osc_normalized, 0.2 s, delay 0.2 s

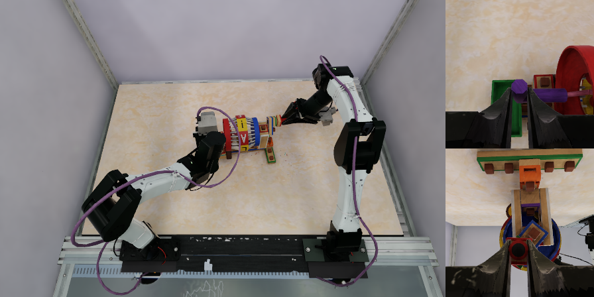R 425 -170 147, -5 49 -87, -99 -10 1, 17. L 366 112 153, 96 10 -28, 10 -99 0, 16. Camera -157 25 959, 50 4 -87, 1 -100 -4

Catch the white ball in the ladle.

[0.000, 0.000, 0.000, 0.000, 0.000, 0.000, 0.92, 0.000, 0.000, 0.000, 0.000, 0.000, 0.000, 0.99]
